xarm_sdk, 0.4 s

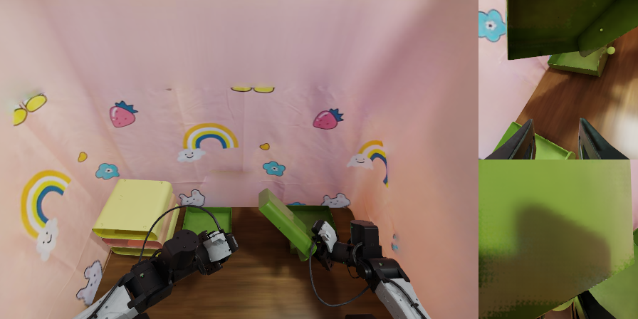R 235 -191 162, 48 68 -55, 81 -58 -1, 24. L 206 59 251, 55 -72 -41, -83 -45 -33, 36. Camera -71 47 878, 69 -2 -72, -1 -100 2
right.set_servo_cartesian([235.4, -190.9, 162.1, -179.3, -56.4, 53.9])
right.set_gripper_position(206)
left.set_servo_cartesian([205.9, 58.9, 250.5, -141.4, -58.3, -95.8])
left.set_gripper_position(307)

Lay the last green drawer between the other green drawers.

right.set_servo_cartesian([227.3, -161.2, 186.9, -137.3, -54.3, 15.3])
right.set_gripper_position(162)
left.set_servo_cartesian([206.2, 59.0, 250.4, -141.3, -58.3, -95.7])
left.set_gripper_position(310)
